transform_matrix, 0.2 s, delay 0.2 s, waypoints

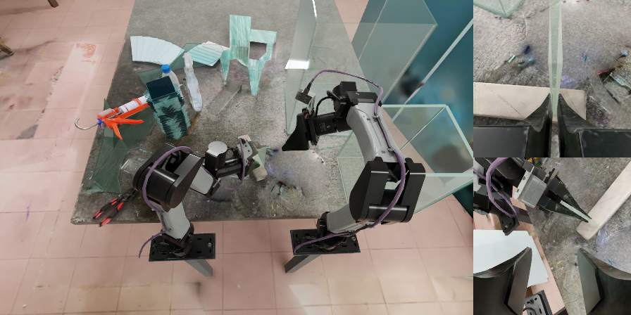R 249 -113 221, 14 88 -45, 73 -40 -55, 53. L 270 -28 59, 37 -89 -27, -92 -39 0, 5. Camera -169 43 868, 50 0 -87, -4 -100 -2
right matrix: 0.667 0.731 0.145 0.249 0.251 -0.403 0.880 -0.113 0.702 -0.551 -0.452 0.221; gripper: 0.053
left matrix: 0.101 -0.922 0.374 0.270 -0.248 -0.387 -0.888 -0.028 0.963 -0.004 -0.268 0.059; gripper: 0.005

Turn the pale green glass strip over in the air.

right matrix: 0.517 0.849 0.107 0.245 0.307 -0.301 0.903 -0.103 0.799 -0.434 -0.417 0.218; gripper: 0.054
left matrix: 0.163 -0.925 0.344 0.259 -0.283 -0.378 -0.881 -0.026 0.945 0.046 -0.324 0.101; gripper: 0.000
